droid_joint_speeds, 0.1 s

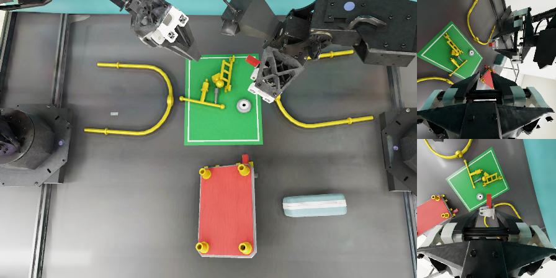R joints -15 2 14 -7 62 15, 125 -84 174, 17 19 -97, 88 -47 6, 38. L joints 37 -1 25 -56 52 15, 141 60 212, -29 -71 -64, -47 -48 74, 29. Camera -134 3 680, 23 5 -97, 2 -100 -4

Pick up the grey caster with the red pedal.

[0.08, -0.05, -0.03, -0.06, -0.18, -0.52, 1.00, 0.14, 0.24, -0.07, -0.58, 0.38, 0.13, 0.55]
